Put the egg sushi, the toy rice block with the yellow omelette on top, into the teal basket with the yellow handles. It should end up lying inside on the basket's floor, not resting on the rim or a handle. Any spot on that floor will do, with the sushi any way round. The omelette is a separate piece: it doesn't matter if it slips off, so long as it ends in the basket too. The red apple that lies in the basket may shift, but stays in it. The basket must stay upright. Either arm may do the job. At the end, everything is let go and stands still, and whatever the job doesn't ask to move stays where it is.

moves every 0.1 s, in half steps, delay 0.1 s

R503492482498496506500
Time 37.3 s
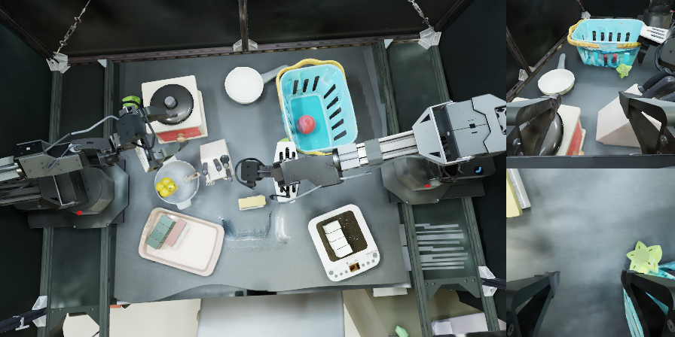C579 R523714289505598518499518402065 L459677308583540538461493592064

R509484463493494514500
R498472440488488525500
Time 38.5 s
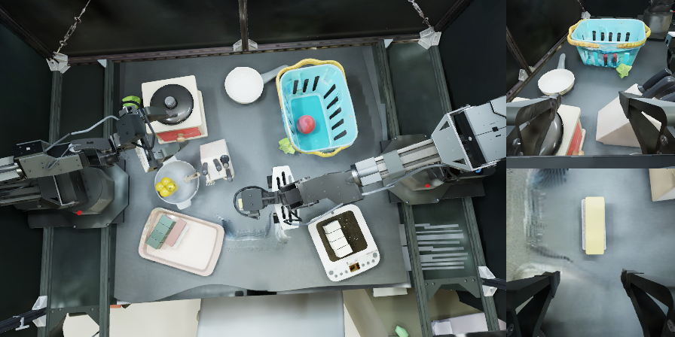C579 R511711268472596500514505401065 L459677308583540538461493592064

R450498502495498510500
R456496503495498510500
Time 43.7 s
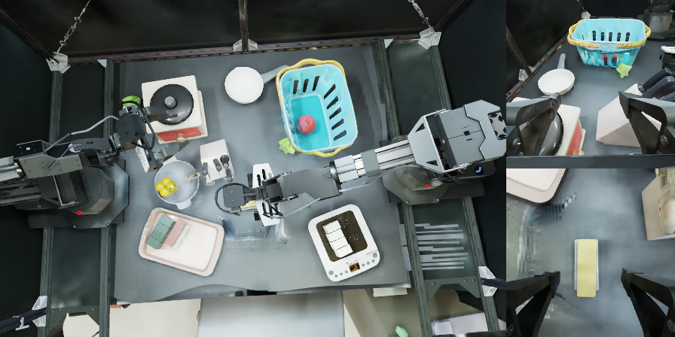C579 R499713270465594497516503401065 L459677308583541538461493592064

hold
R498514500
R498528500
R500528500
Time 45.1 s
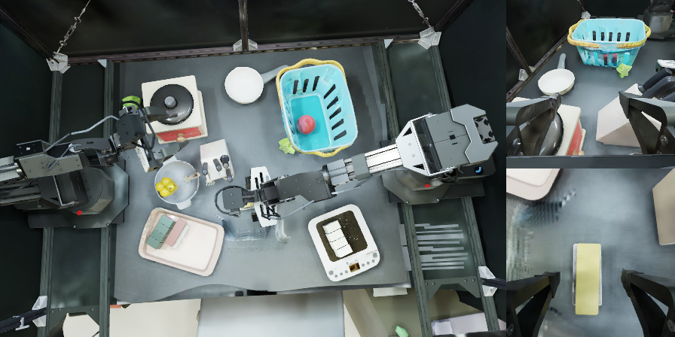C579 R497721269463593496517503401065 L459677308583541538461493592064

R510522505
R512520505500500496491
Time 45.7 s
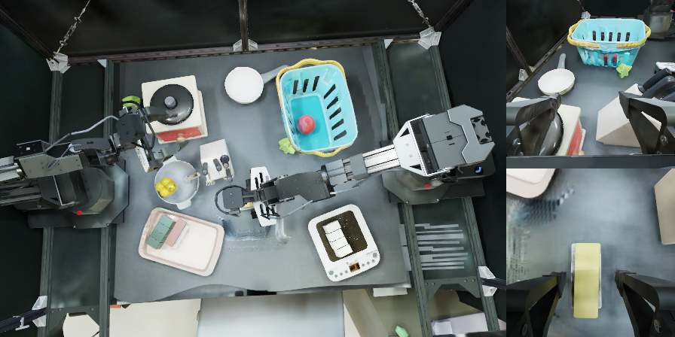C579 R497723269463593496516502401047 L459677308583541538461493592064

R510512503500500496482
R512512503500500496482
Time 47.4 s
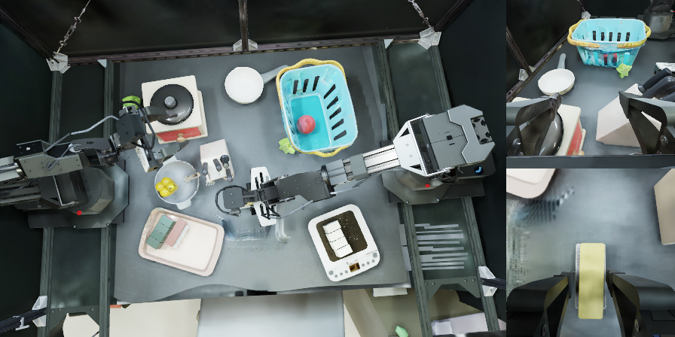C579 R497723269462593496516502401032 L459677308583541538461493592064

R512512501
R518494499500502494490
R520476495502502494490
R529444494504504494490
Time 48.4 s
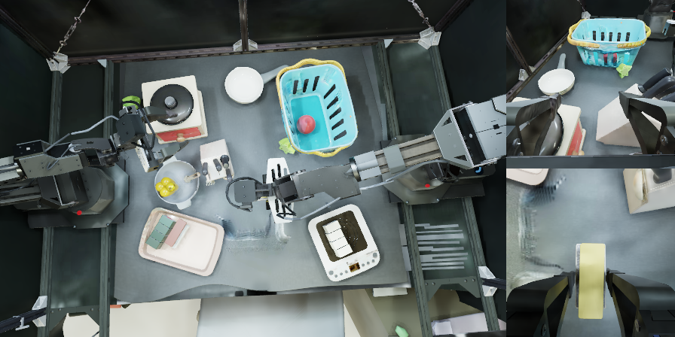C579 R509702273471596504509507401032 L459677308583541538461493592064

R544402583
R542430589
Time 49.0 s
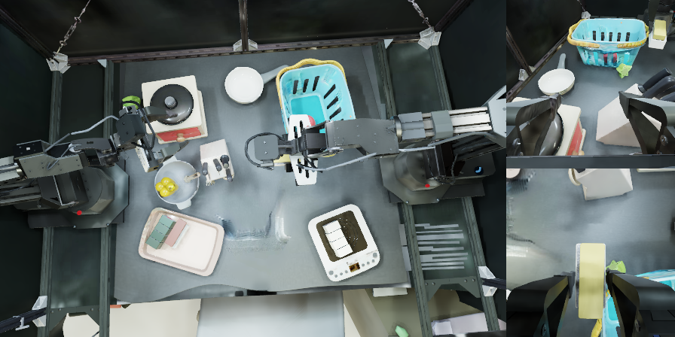C579 R519685293470595505508508401032 L459677308583541538461493592064

R528480556
R533476571
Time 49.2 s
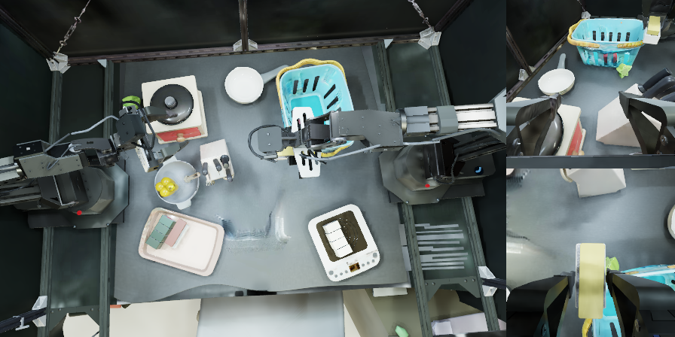C579 R521683297470595505509508401032 L459677308583541538461493592064

R524484552
R524488550
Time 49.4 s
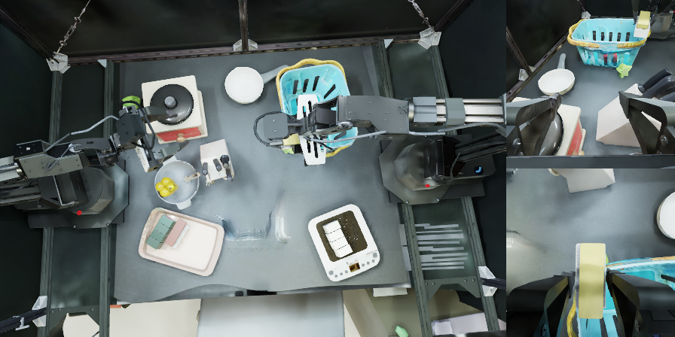C579 R524681303470595505508508401032 L459677308583541538461493592064

R528490552
R533486569
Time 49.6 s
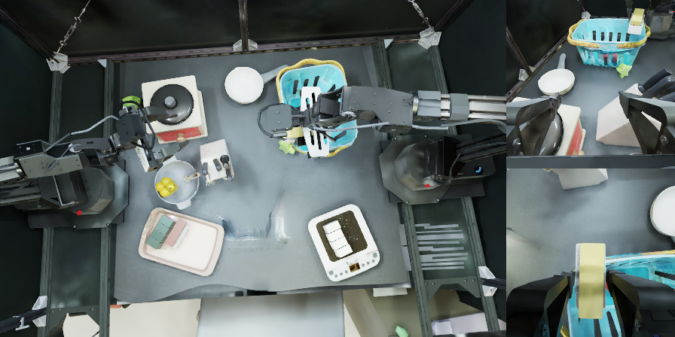C579 R525681307470595505509508401032 L459677308583541538461493592064

R524488552
R525494548502508498490
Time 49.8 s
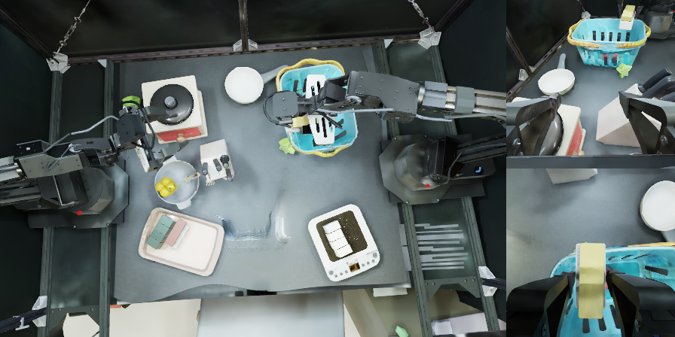C579 R528680314470595505508508401032 L459677308583541538461493592064

R528498552506510494490
R533498569511512493490
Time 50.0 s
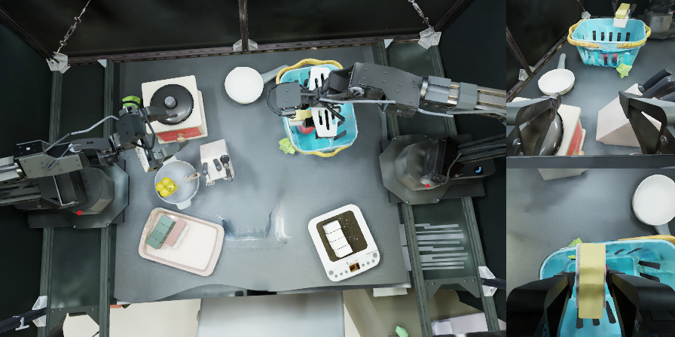C579 R530680317471595507506509401032 L459677308583541538461493592064

R526498552508510495490
R526502550508510495490
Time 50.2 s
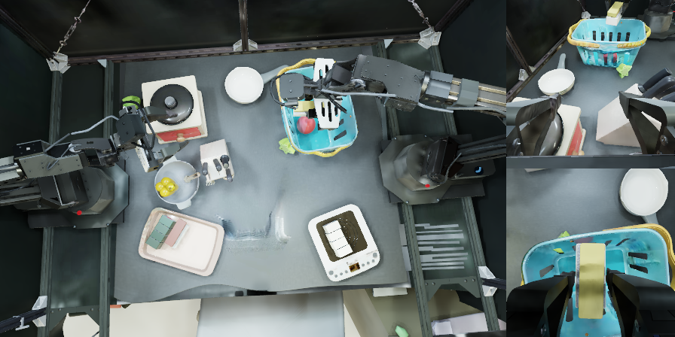C579 R533680324473596511502512401032 L459677308583541538461493592064

R528502552508510495490
R530506556509512493490
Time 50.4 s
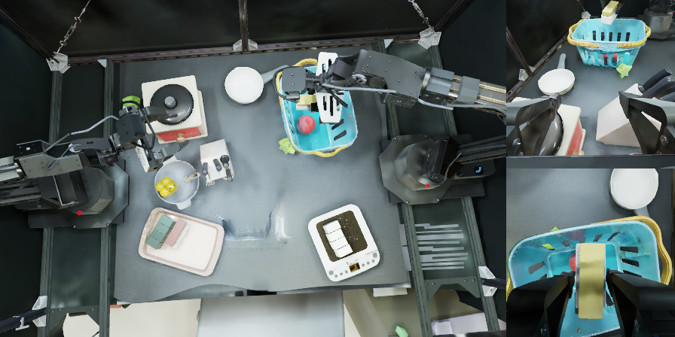C579 R535680327475596514500515401032 L459677308583541538461493592064

R523504544508510495490
R520506534506508494490
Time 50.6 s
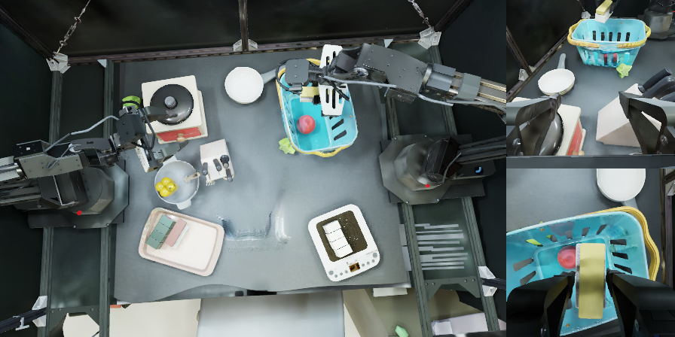C579 R538680333477596518496518402032 L459677308583541538461493592064

R516508529504506494490
R516508529504508496490
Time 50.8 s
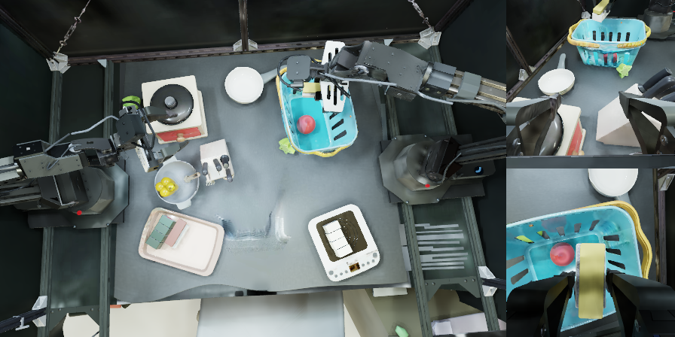C579 R539680335479596520495520402032 L459677308583541538461493592064

R514510525502506496490
R510512521502504496490
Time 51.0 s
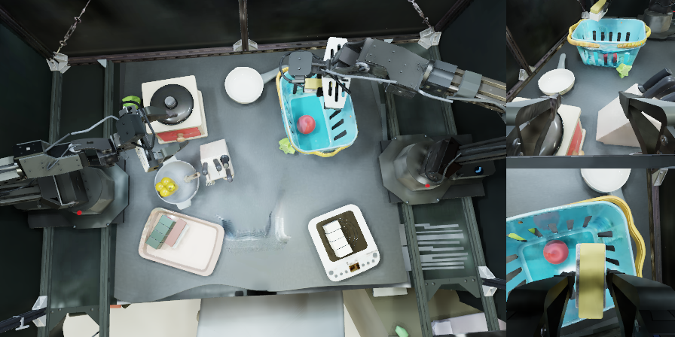C579 R540680338480595522493521403032 L459677308583541538461493592064

R505510514
R503510510500502496490
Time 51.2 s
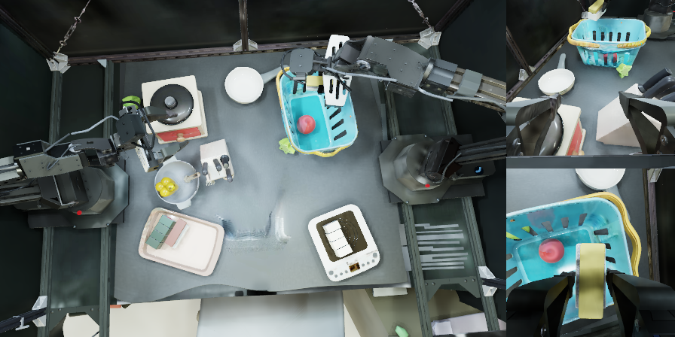C579 R541680339481595523492522403032 L459677308583541538461493592064

R505512510500504496490
R505512514
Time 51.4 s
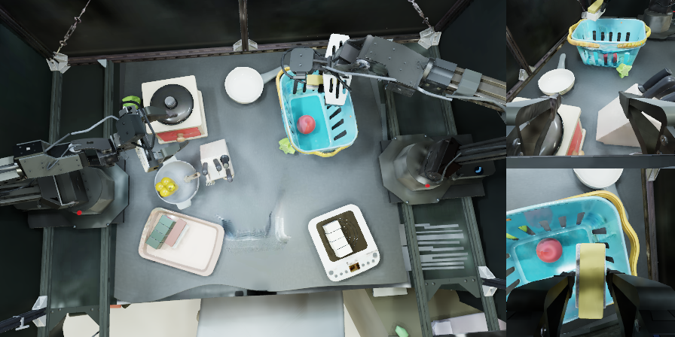C579 R542681340481595524492523403032 L459677308583541538461493592064

R507512515500504496490
R505510512
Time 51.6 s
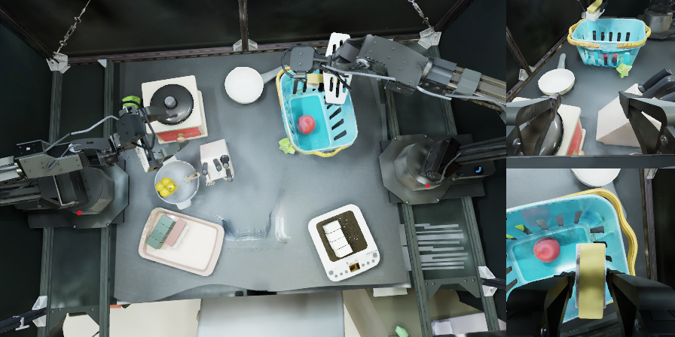C579 R542681341482595525491523403032 L459677308583541538461493592064

R504510506
R502508504
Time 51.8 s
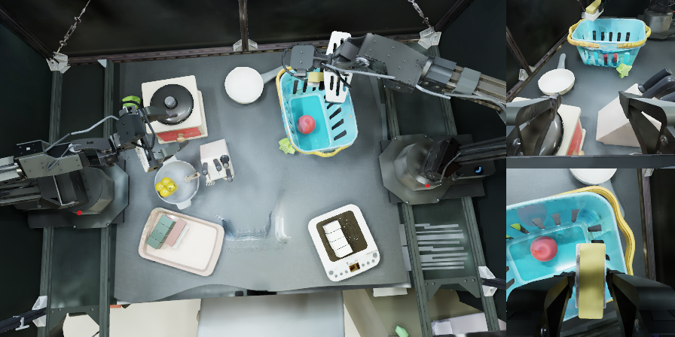C579 R543681342483595525490524403032 L459677308583541538461493592064

R500508500
R500508502
R498508502
R500508502
R500508502
R500508500
R500508500
R500508500
R500508500
R498506502
R498506502
R500506500
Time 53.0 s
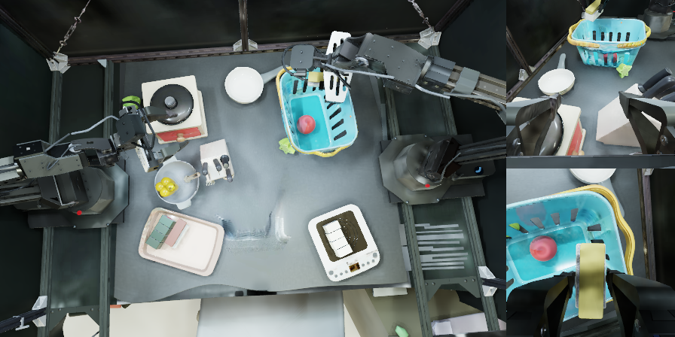C579 R543682342483595525490524403032 L459677308583541538461493592064

hold
hold
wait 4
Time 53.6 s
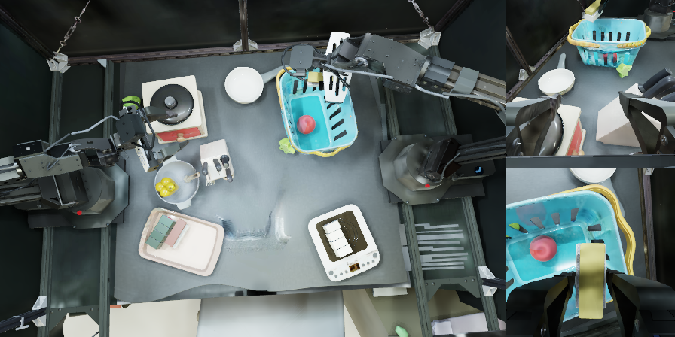C579 R543682342483595525490523403032 L459677308583541538461493592064

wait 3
R502520500
R500538502
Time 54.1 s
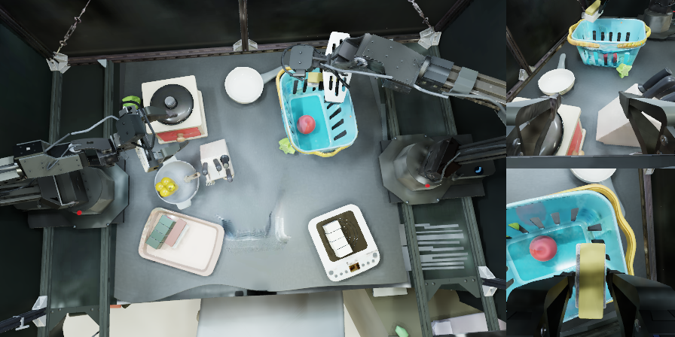C579 R543683342484596525491523403032 L459677308583541538461493592064

R500560502
R500574500
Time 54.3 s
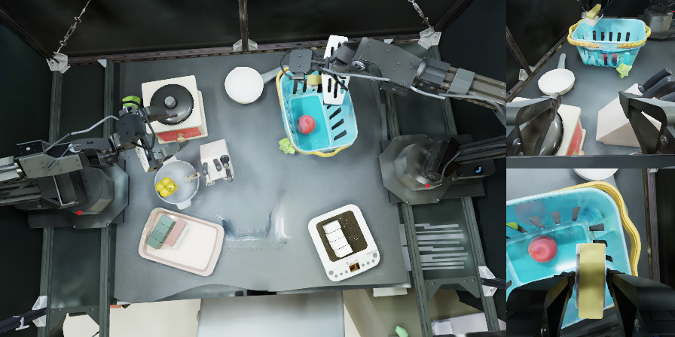C579 R542687342484596524491523403032 L459677308583541538461493592064

R502558500
R500558500
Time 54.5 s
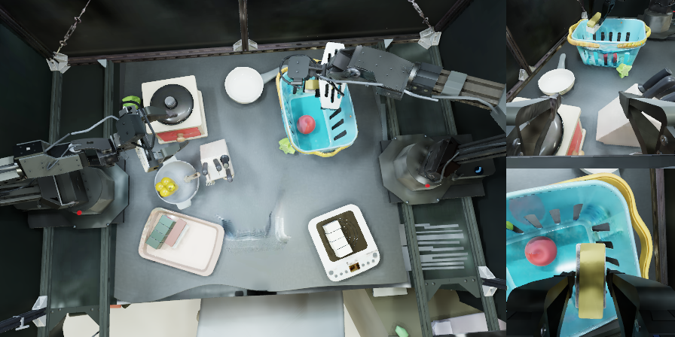C579 R542693342484596524491523403032 L459677308583541538461493592064

R500566500
R500564502
